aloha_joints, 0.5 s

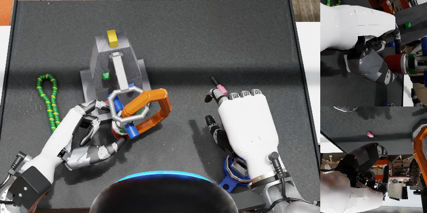R joints -26 -66 65 -27 -15 34 -46, 327 -93 145, 60 46 -66, 70 10 71, 25, tips 5 81 182, -5 123 179, -14 82 116, -32 84 115, -51 89 116. L joints -3 34 -15 14 -19 -32 -16, 292 59 150, 17 -99 4, -97 -17 -15, 36, tips -3 -71 184, -12 -126 180, -21 -81 116, -38 -83 114, -56 -87 113. Camera 2 17 861, 42 -3 -91, -1 -100 3
[-0.057, 0.586, -0.262, 0.244, -0.326, -0.555, -0.285, 0.37, -0.003, -0.071, 0.184, -0.012, -0.126, 0.180, -0.021, -0.081, 0.116, -0.038, -0.083, 0.114, -0.056, -0.087, 0.113, -0.448, -1.145, 1.135, -0.469, -0.268, 0.588, -0.797, 0.26, 0.005, 0.081, 0.182, -0.005, 0.123, 0.179, -0.014, 0.082, 0.116, -0.032, 0.084, 0.115, -0.051, 0.089, 0.116]

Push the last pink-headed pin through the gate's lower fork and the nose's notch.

[-0.057, 0.587, -0.262, 0.251, -0.321, -0.559, -0.286, 0.00, -0.003, -0.071, 0.184, -0.012, -0.125, 0.180, -0.021, -0.081, 0.116, -0.038, -0.083, 0.114, -0.056, -0.087, 0.113, -0.426, -0.894, 0.971, -0.451, -0.019, 0.877, -0.755, 0.31, 0.005, 0.081, 0.182, -0.005, 0.123, 0.179, -0.014, 0.082, 0.116, -0.032, 0.084, 0.115, -0.051, 0.089, 0.116]
